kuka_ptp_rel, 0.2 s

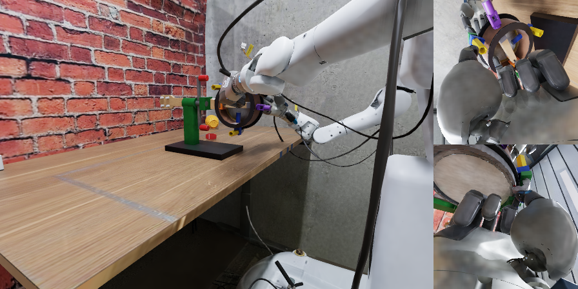R joints -72 -18 -17 -87 25 57 29, 374 -44 249, -5 97 22, -99 -2 -15, 0, tips -52 -162 219, -56 -166 222, -30 -140 134, -6 -137 139, 10 -146 127. L joints 99 65 -8 -134 -29 -6 1, 365 84 244, -11 -95 -29, 95 -2 -32, 35, tips -61 148 219, -60 193 219, -28 153 120, -7 157 116, 12 161 110. Camera 28 820 242, 52 -83 -22, -85 -53 0

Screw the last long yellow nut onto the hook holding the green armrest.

L: PTP_REL {A1 0.55, A2 2.10, A3 -4.61, A4 -2.43, A5 -9.20, A6 8.55, A7 -2.69}
L: GRIP(37.7)
